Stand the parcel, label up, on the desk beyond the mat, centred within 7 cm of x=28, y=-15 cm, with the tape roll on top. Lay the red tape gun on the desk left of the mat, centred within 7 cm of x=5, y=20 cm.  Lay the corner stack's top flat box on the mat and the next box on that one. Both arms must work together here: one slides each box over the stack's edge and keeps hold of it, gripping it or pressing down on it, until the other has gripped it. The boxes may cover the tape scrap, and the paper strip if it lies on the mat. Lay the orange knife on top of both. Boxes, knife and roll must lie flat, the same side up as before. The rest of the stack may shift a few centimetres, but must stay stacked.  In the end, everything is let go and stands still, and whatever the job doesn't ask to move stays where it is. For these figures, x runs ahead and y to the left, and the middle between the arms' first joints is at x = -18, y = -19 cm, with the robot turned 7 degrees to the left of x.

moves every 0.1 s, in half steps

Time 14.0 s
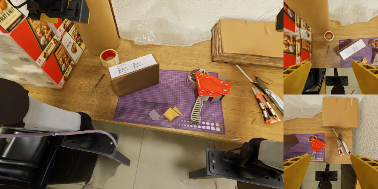C559 R592562329508590543599498484094 L444559357509587549598501479094

R471512511502482502500
R441522519502464502500
R400536531504440504500
R371540535509422507500
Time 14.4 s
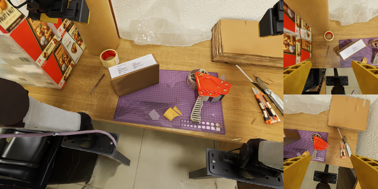C559 R583568333500591542600499502094 L444559357509587549598501479094

R351542537511410509500
R343544538511402509500
R339546538509400511500
R341552538507398511500
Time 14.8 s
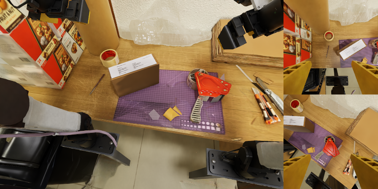C559 R559576341477588541587501549094 L444559357509587549598501479094

R341560538505398512500
R339558536507396511500
R338554534507396511500
R339546538511396513500
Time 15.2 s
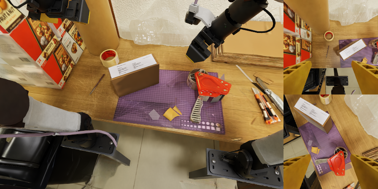C559 R535590347458588520552506585094 L444559357509587549598501479094

R339530546517396517500
R339526546518394521500
R347526541516398521500
R353530537516402521500
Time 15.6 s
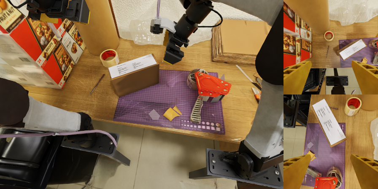C559 R511599355449586496503506600094 L444559357509587549598501479094

R374522531516414521500
R390514528516426521500
R429500518514450521500
R457492512514470519500
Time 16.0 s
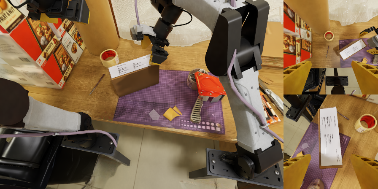C559 R497604359449584482470503595094 L444559357509587549598501479094

R480484502507484515500
R484480499505490512500
R486486497501494510500
R486490497501496510500
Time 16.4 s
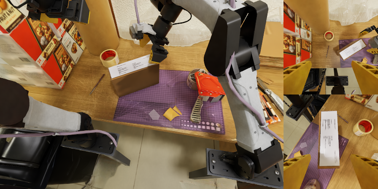C559 R496602360447583482466499594094 L444559357509587549598501479094

R488496497499496508500
R492498497
R494500499
hold
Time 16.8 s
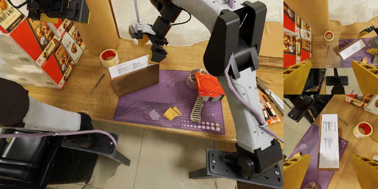C559 R494602359445581481465498594094 L444559357509587549598501479094

hold
hold
R487526487
R476550476
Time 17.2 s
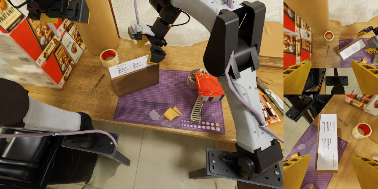C559 R493603360444581482464497593094 L444559357509587549598501479094

R468566461496502496500
R466550459498504496500
R468522473502506498500
R470508482504508498500
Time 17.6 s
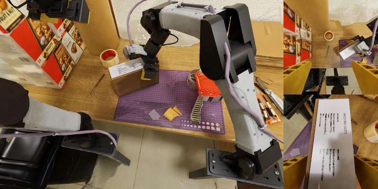C559 R485620354445581478462500593094 L444559357509587549598501479094

R485490493504508498500
R499488492500506496500
R507488493500506496500
R508488495
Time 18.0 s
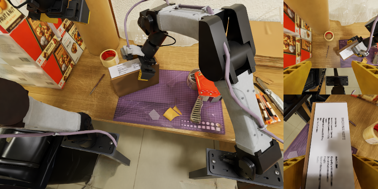C559 R483620354445581479464499593094 L444559357509587549598501479094

R507488493502504496461
R507488493502504496461
R507490493502504496481
R506490499502502498492
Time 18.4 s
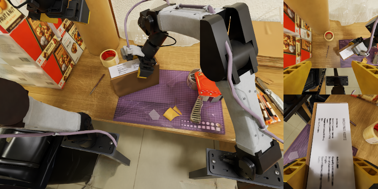C559 R484620354445581480464499593063 L444559357509587549598501479094

R506490501502502498493
R504490502502502498493
R500474504504502502493
R495460506505500506504
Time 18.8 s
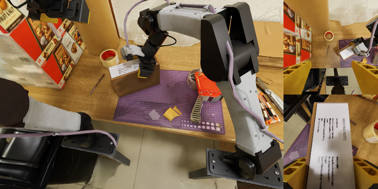C559 R484620353446582480465500594062 L444559357509587549598501479094

R495438506505500508500
R493418509505498508490
R489402513507498509490
R484396519511498513504
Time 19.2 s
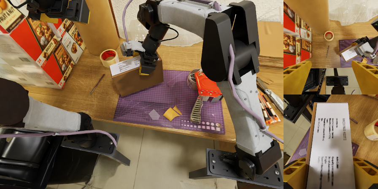C559 R487612352451584479466504594062 L444559357509587549598501479094

R481424518509498515500
R481454514507498513500
R481472512505498514500
R483476510503498514500
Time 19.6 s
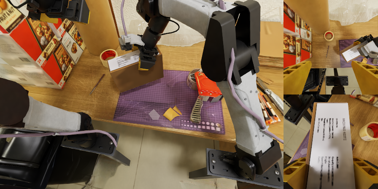C559 R487608353451585481466502594062 L444559357509587549598501479094

R481474510503496514500
R481474510503496516500
R481482508503498514500
R488496501499498510500
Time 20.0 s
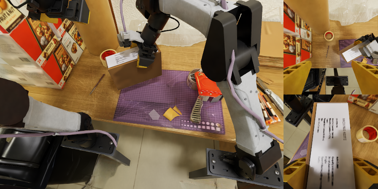C559 R485604354448583482466499594062 L444559357509587549598501479094

R492500501499498506500
R496502498
R498504500
R500506502
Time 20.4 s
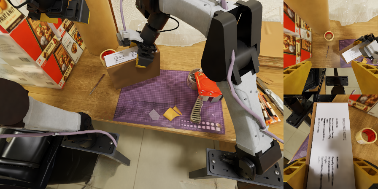C559 R484604353446582481466499594062 L444559357509587549598501479094

R500506502
R500506502
R500506502
R502506502
R500504502
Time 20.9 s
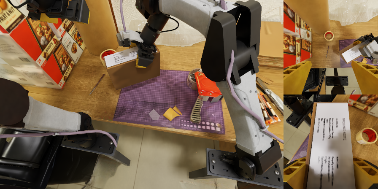C559 R484604353446582481465499594062 L444559357509587549598501479094

hold
hold
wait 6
R522502522500510500500
R542502545500520500500
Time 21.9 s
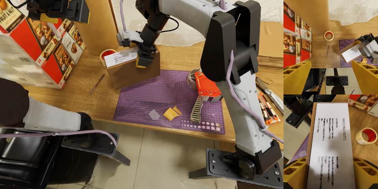C559 R484604354446582481465499594062 L444559357509587549598501479094

R567504573500532500500
R590506589496544498500
R597508596496548498500
R594512594494550497500
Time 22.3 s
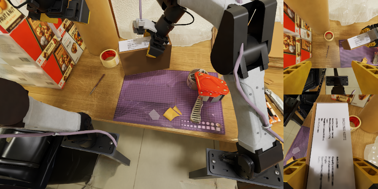C559 R498604369442581495487497599062 L444559357509587549598501479094

R591512595494548497500
R589510597496550496500
R589510595498548498500
R588512593498548496500
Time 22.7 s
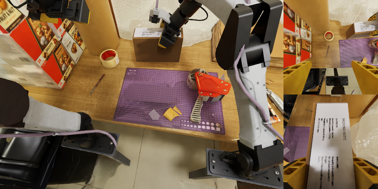C559 R511606383442581507508498600062 L444559357509587549598501479094

R566530569496538496500
R544550544496528496500
R524564518494516497500
R512574495490510497500
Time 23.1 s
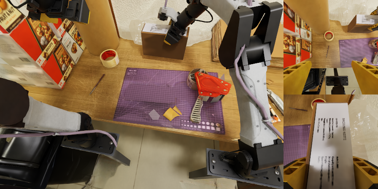C559 R520613394443581518524496597062 L444559357509587549598501479094

R509568485490506495500
R509554485492504495500
R507524489496504496500
R507508493
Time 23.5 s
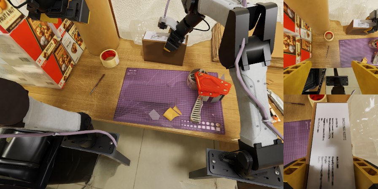C559 R520620394444581516525498597062 L444559357509587549598501479094

R507506489496504496533
R509506487495504494533
R509506489495504494518
R509506489495504494500
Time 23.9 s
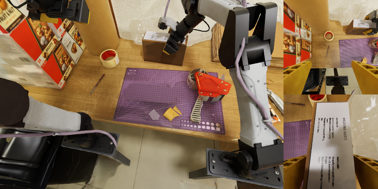C559 R520621393443581515525499597094 L444559357509587549598501479094

R521480488497504494500 L527516488502502500500
R531456487498504496500 L556532477502504500500
R545430486504502496500 L589548460506506497500
R560406493512502495500 L602550451510502495500
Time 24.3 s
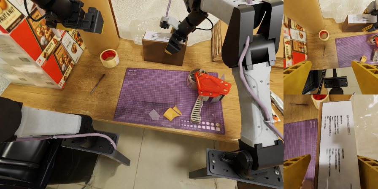C559 R523617389445582512526504596094 L456566354513587548595502470094

R595400484525502484500 L611558442510498495495
R622404471538500473500 L614564444510494495495
R649428457539500462500 L612570446508490495500
R663454456534500455500 L610570450510486495500
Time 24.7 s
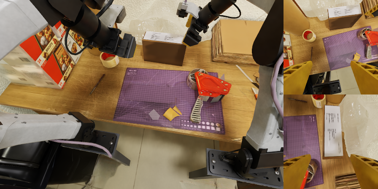C559 R541601384453584527529485595094 L479579343520585549592502460090

R671488463524502450500 L608568452509484493500
R676510471515502446500 L610568454511484493500
R678522474509502447500 L611574456510486495494
R681520476509502445500 L613576456510488495495
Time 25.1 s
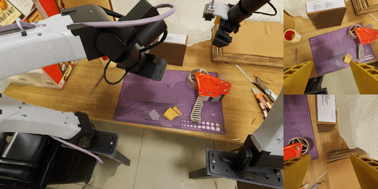C559 R568600379473589537528471591094 L501592333523583551590501457086

R681516476509502445500 L613574458510490495500
R678510474507502445500 L615572458512490495500
R676512473505502447500 L617574456512492495500
R674518471503502448500 L621570455512494495500
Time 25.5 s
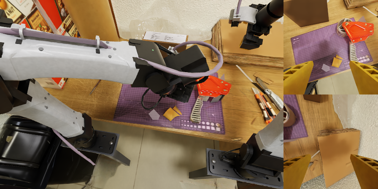C559 R596601377496590544524458588094 L521607323523582553589504455085

R652542473500500458500 L621556459511496491494
R630564477497498466500 L627542463513498487494
R593574482492496477500 L612530470511498487500
R567584484489494487500 L598524473511498487500
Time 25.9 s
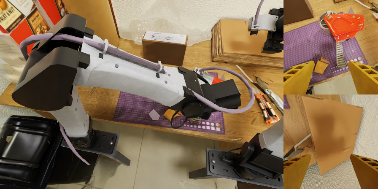C559 R616606375510587549519450585094 L539619316526580555588505452080

R537576489487494493500 L565506486509496489500
R519568486486496497500 L540490497507496489500
R509548489488498497500 L524480504507494489500
R507538493490498497500 L521478506505496490500
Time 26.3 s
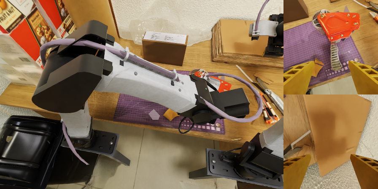C559 R619610374511587548517451586094 L543621314526579556588505452080

R507538493490498499500 L520480504505496490500
R507538493490500499500 L520480504505496492500
R507534493490500499500 L516484503503498494500
R507522493492500499500 L510492499
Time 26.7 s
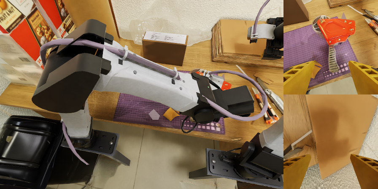C559 R619614374510589545516454587094 L545619315528577558588502453080

R506510495
R504500498
hold
hold
